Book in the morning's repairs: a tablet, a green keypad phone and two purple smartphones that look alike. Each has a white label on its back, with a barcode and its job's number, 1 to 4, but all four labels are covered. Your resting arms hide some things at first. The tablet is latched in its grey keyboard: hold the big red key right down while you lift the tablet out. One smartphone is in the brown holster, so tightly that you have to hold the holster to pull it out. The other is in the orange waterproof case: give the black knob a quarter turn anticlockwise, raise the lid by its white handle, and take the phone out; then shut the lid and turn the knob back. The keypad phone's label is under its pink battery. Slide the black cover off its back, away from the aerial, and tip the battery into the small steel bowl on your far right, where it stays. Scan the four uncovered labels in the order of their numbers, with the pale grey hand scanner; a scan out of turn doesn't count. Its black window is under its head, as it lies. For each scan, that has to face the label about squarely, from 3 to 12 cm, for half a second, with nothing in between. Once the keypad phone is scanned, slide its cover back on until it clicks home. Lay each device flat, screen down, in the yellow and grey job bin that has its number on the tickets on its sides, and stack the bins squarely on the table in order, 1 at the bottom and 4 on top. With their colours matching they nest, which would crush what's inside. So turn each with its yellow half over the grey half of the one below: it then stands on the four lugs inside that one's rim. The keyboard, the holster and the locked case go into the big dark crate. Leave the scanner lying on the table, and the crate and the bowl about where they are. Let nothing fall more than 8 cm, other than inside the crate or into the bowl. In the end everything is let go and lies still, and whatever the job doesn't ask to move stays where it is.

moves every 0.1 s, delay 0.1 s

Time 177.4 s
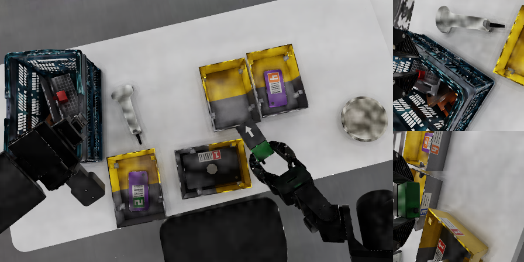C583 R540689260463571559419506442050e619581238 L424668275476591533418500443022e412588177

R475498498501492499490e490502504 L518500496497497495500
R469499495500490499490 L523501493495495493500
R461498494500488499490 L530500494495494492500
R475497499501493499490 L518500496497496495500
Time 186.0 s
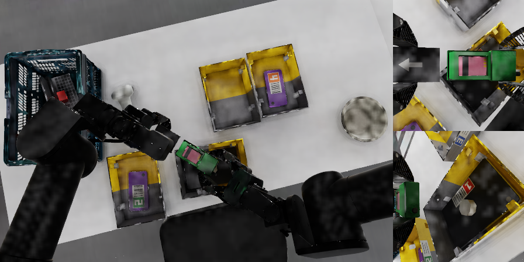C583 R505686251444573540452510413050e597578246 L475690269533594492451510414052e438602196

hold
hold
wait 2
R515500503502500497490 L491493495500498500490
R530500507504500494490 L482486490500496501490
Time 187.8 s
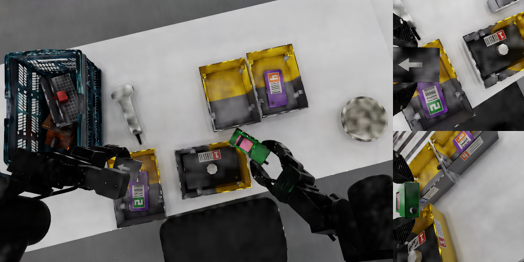C583 R541686259464576554456538418050e612570244 L451681248529596499476506403052e413598167

R537501507505501493490 L471503476499491502490
R526500505503501495490e514498494 L481502482499494501490
R527501505503501495490e515498493 L481507483499494501490
R530499507504500495490 L476511482499492501490
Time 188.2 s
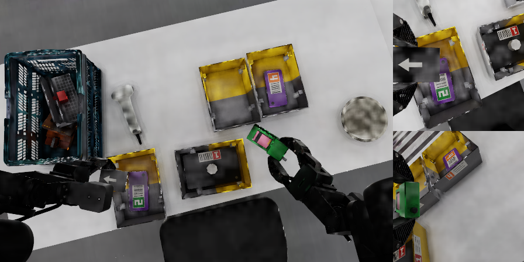C583 R553686261471575559459546421050e617568242 L442682240528596501486505401052e409594158

R537501507505500493490 L470514477498490502490
R526500505504501495490 L481509484499494502490
R526500505503501495490 L485514487498494501490
R531500507504500494490 L484520489499492501490
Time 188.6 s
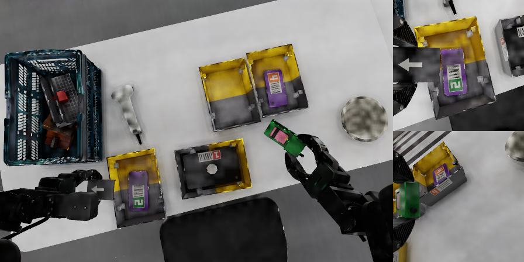C583 R565686264477574564463554424050e622566240 L433686234526597502496503400052e407592152

R538501507505501492490 L478525485498490502490
R526501505504501495490e516503490 L486517488498494502490
R525500506504501495490e519503487 L488521490498494502490
R531500507504501494490 L486528491499492502490
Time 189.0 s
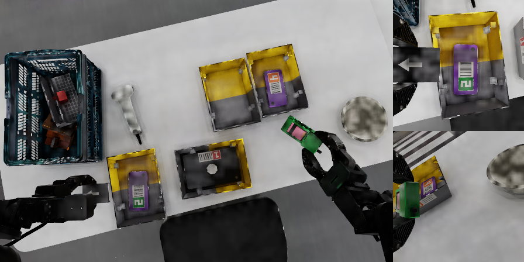C583 R577686266484571568467562428050e626566237 L427694231524597504507502400052e407593150

R536501508505501493490 L484535486498491501490
R527501506503501495490 L489524489498494501490
R527501506503501495490e516503486 L492522492498495501490
R532499508505500494490e520504482 L494525495499495501490
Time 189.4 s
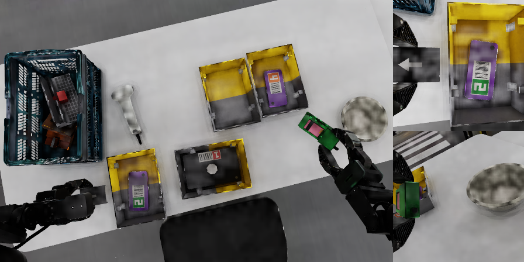C583 R588686269489568572472568432050e631566233 L422705227521598505517501401052e409596150

R539501507505502493490 L492531492499495501490
R528502504503501495490 L494523493499497500490e509514501
R528502505503501494490 L497514495e507510500
R534501507505501493490e514505484 L499509498
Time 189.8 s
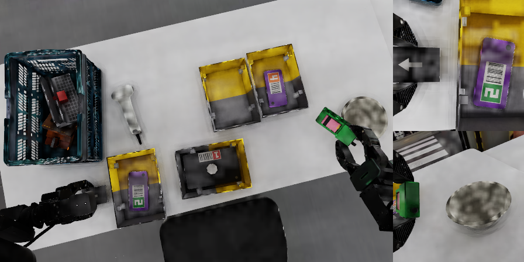C583 R600686271495564576477574437050e637567228 L419714226520598505522501402052e412601151

R538500508506501492490e517507481 L500508499
R540502506505502492490 L500505499500500501516
R537501508505501493490 L500503499500500500516
R537501507505501493490 L501501499499500500514
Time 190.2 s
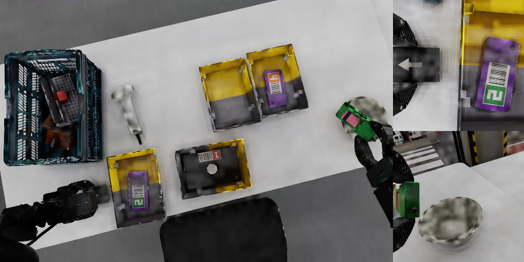C583 R614686275502558581484581443050e642569223 L419716226520598505522501403056e413602152

R527502503503501495490e509504488 L500501498499500500506
R522501502502500496490e509505487
R521500503502501496490
R520501504502501496490
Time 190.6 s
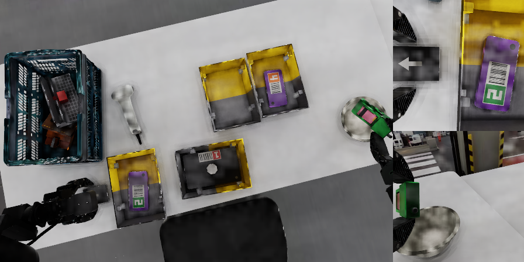C583 R625686277507554584490584447050e644570219 L419716225520598505522500403066e413603152

R516501503502500497490
R513500502502500497490
R511501501
R510501501501501498490e504504494
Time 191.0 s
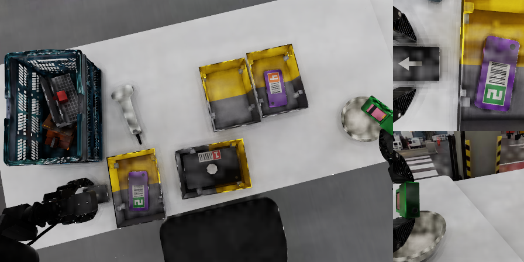C583 R630686278509551586493586450050e645571219 L419716225520598505522500403066e413603152

R509501501e504504494
R509501500501500498490
R508501502
R506501501
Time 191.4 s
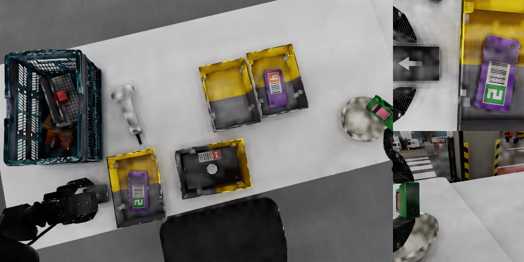C583 R633686279510549586495587451050e646571217 L419716225520598505522500403066e413603152

R503501500
R502501499
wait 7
R500500499503500495490 L497485500
R499499499505500491490 L495471500
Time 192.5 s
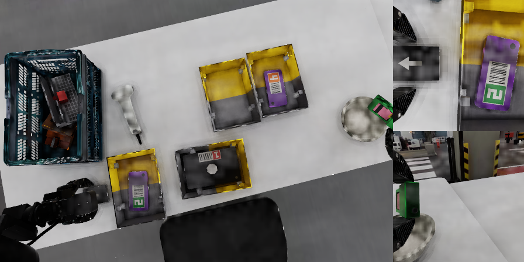C583 R635686279511548587496588452050e645572218 L419716225521598504522500403066e412602152

R494501500505500491490 L492462502
R495501501503500494490 L496474502
R495501500504499492490 L499474503503505504500
R497499500507499488490 L502468504504509507500
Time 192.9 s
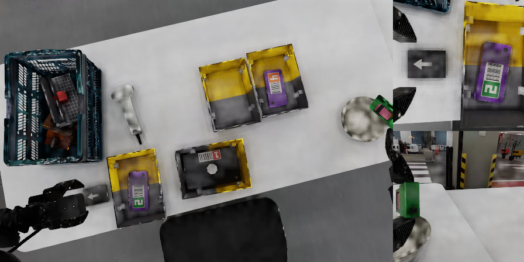C583 R635685279517541590507590458050e640577222 L417704225519598505521501402066e408595148

R494501499505499491490 L503473505504508506500
R494502499505500490490 L505474507505509507500
R496500499507500487490 L505468509506512509500
R493502500505499491490 L506475507504510506500
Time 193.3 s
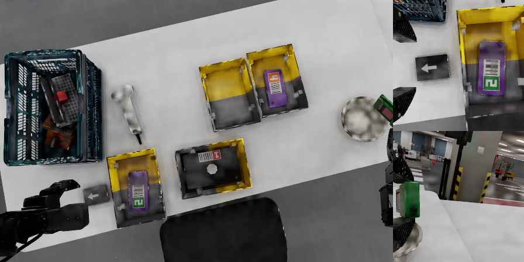C583 R634685278523529593522591466050e634585225 L417693226509599509508508401066e405589145

R496502499505499491490 L507476508504510507500
R497500499508500487490e485528495 L507472510505513510500
R494502498509500485490e481534492 L513470516507515510500
R495503497508500484490 L515474518507515511500
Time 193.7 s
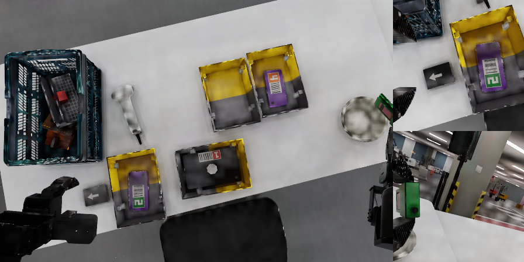C583 R633684278526515595538589476050e627595225 L419682230498599514489514402066e403584144

R495503498508500484490 L519482522506515511500
R495503498509500485490 L524487527507515510500
R499504495509502486490 L526493529506515509500
R503505492508503486490 L526497529506514510500
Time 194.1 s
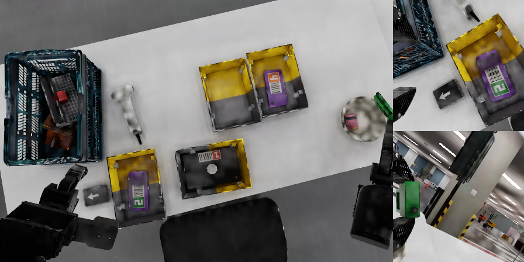C583 R630684279525496597558581488050e622608217 L426676239486596525465519408066e405587147

R501503495505502491490 L518499521504509506500
R502502496501502497490 L518501519503509505500
L517498527505511509500
Re503504490 L518500520504509506500
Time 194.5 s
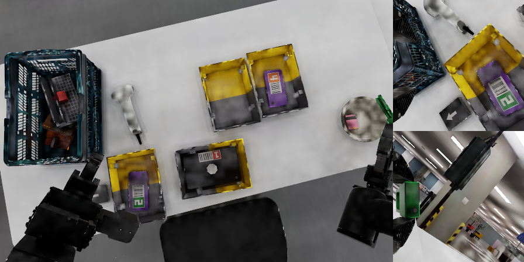C583 R631685277527488596566575491050e618616209 L433675249479592534449519416066e408594153

Re504504488 L517500520504509506495
R503502496 L519499526505512509495
L518499519504509506500
R498498502 L515502518504509507495
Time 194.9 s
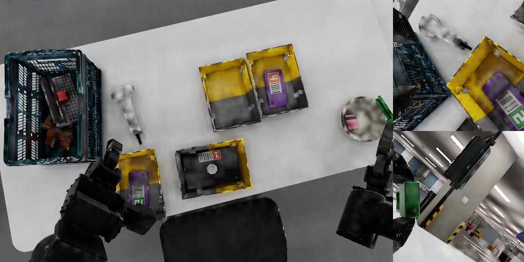C583 R631686276527489596565575491050e619617207 L441675258475587543435518426063e412599159

R499499502 L517505524505513510500
Re503504489 L522514524506515510500
Re503505487 L517519522506515511500e515516510
R503501497 L513526514505514510500
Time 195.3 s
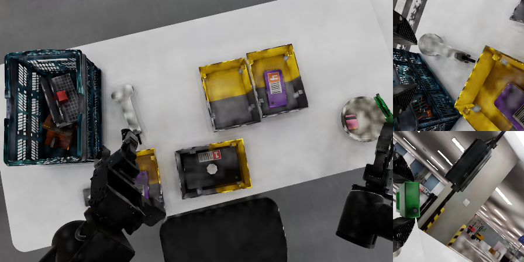C583 R630685277526488596566575492050e620618206 L447678267472579555420513441059e416603165

L509527509504511508500
R499498502 L506525504502508507500
R499498502 L505514502501504503500
Re502504489 L504511502501504502500
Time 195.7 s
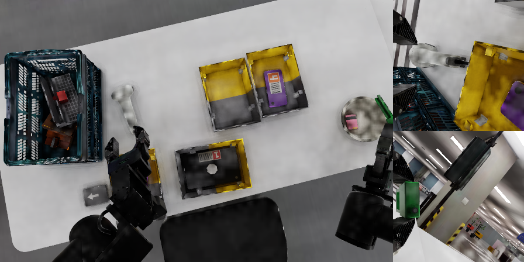C583 R631685277527488596565575491050e620618204 L450687271472572563412506453059e420608166

Re502504489 L503510504502505503500
R503501496 L504512502502505503500
R500500500 L503510502501504503500
R499499502 L503509502501503502500
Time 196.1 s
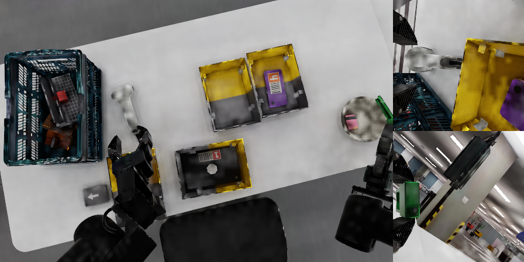C583 R631686276527489596565575490050e621619202 L451691272473570566409503459059e422609167

R500499502 L503507503501503502500
L503507502501503502500
Re501504490 L503507502501503502500
Re501504490 L503506502
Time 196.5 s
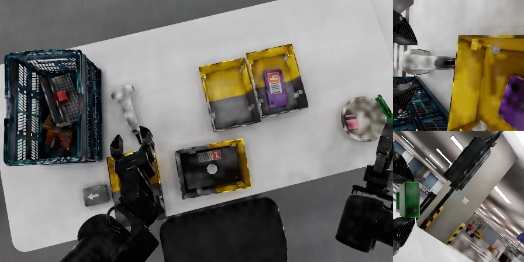C583 R631685277526488596566575492050e621619202 L452694273473568568407500463059e423610167

R501502496 L502503501
hold
R498498502
R498498502
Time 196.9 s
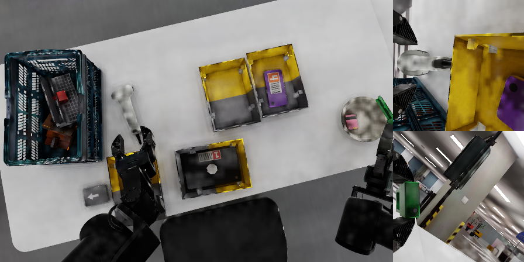C583 R631685277527488596565575491050e621620200 L452695273473567569407499464059e424611168

hold
hold
hold
hold
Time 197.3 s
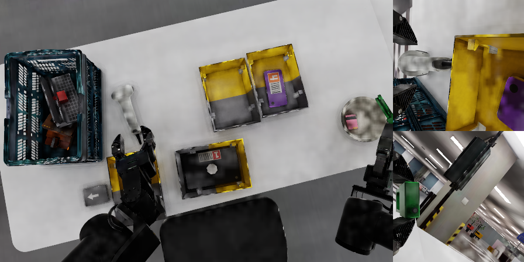C583 R631685277527488596566575491050e621620199 L452695273473567569407500464059e424611168

hold
L497510511
L493519520
L490518520500500501500
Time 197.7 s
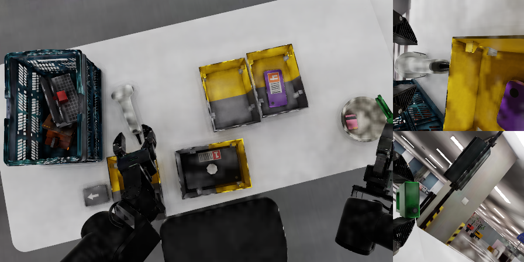C583 R631685277527488596566575491050e622620199 L453698276474568569406500465059e426612169

L490514517
L492512515
L493510513
L493508511
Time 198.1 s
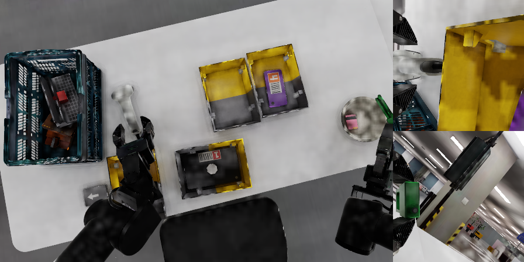C583 R631685277527488596566575491050e622620199 L450704282474567569406500465059e431614174

L495506509
L496503506
L497502506
L497503506
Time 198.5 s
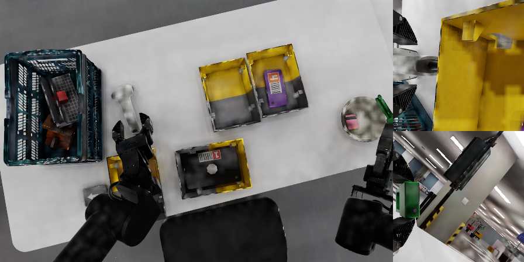C583 R631685277527488596566575491050e622620199 L449707285474567569406500465059e434615176

L497504507
L496504507
L496502506
L497499503501500500460
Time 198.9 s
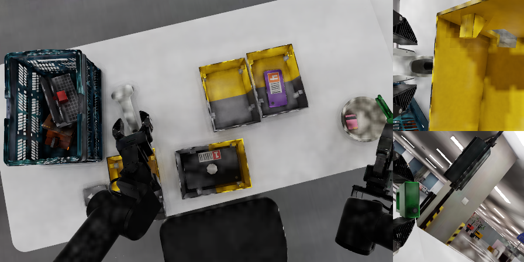C583 R631685277527488596566575491050e622620199 L448709287474568569406500465059e436615178

L498498502501500500460
L498499501500500500460
L498500500500500500470
L498500500500500500472
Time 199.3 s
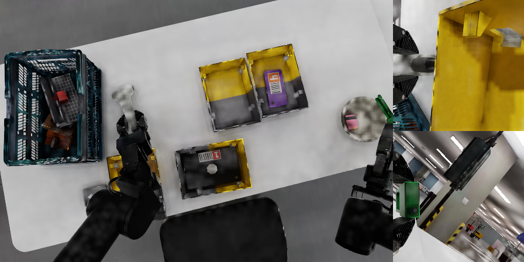C583 R631685277527488596566575491050e622620199 L448709288474567570406500465030e436615178

L498500500500500500472
L498500500500500500472
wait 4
L500484499
L501468499
L510454497501508500490
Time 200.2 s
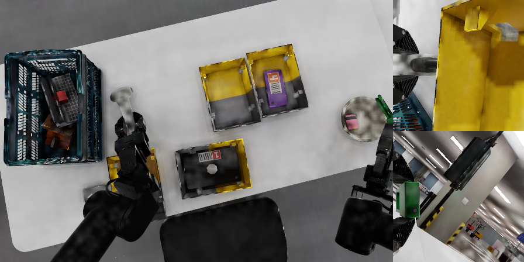C583 R631685277527488596566575491050e622620199 L447706286474568568406499465030e432614177

L520451492502516499490
L523464482502517500490
L528476479501516500490
L527486480500513499490
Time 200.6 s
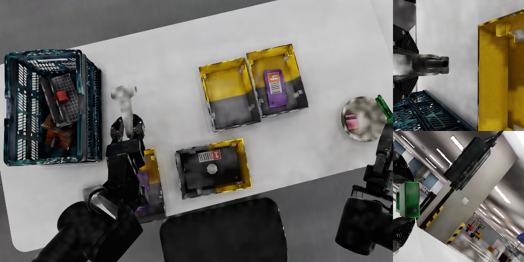C583 R631685277527488596566575491050e622620199 L452691281487567573402499483030e420605171

L524489481501513499490
L526493478501515499490
L525497477500513500490
L525498477500512500490
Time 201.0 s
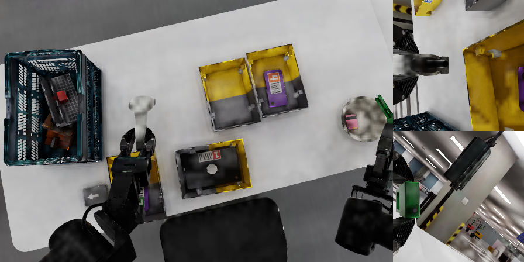C583 R631685277527488596566575491050e622620199 L462688272501567574400500502030e415601165

L528498475500513499490
L527499474500513499490
L527499473500513499490
L528499472500514500490
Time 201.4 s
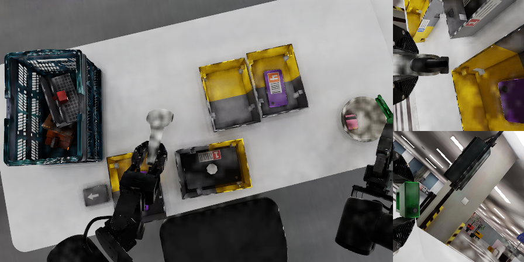C583 R631685277527488596566575491050e622620199 L471688262514567573402500520030e412599162

L527499474500513500490
L527499474500514499490
L527499474500515499490
L522499478500512499490
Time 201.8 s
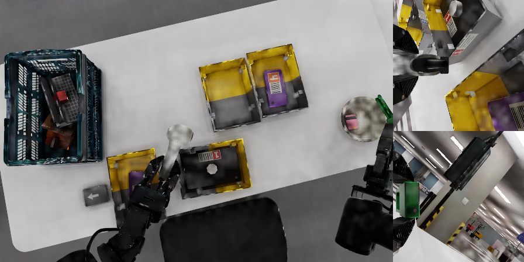C583 R631685277527488596566575491050e622620199 L481688251528567568408500539030e410597159

L519498484501509499490e500501493
L517498486501507500490
L516499486500506499490
L514499489500505499490
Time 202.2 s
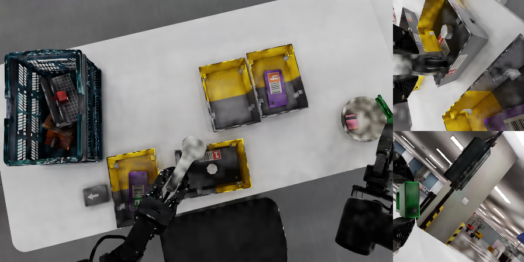C583 R631685277527488596566575491050e622620199 L488688244537567564413500550030e410597157

L510500491500504500490
L510499492500504499490
L509498494500503499490
L508498495501503500490
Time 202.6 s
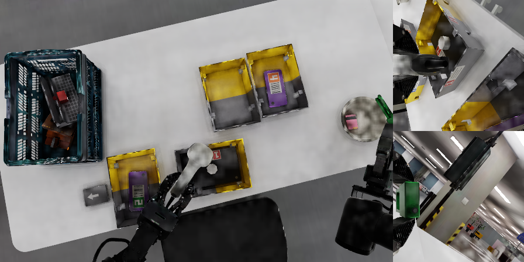C583 R631685277527488596566575491050e622620199 L491689241540568562416500554030e410597156

L509498494501503500490
L509499494500503499490
L507499496
L504499498
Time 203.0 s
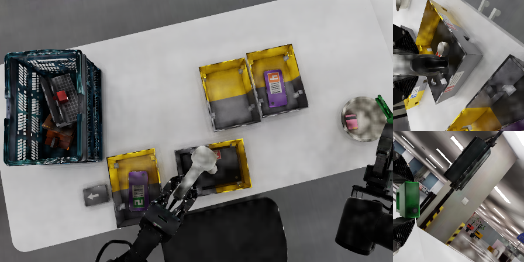C583 R631685277527488596566575491050e622620199 L493689239542567561418500557030e410597156

L503498500
L503498500
L503498500
L502499500
hold
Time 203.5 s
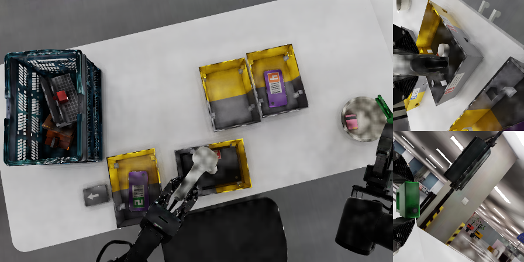C583 R631685277527488596566575491050e622620199 L494689239543567561418500558030e410596156

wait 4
L489500490500494500490
L478500480500488500490
L475503475499488500490
L477502474499488500490
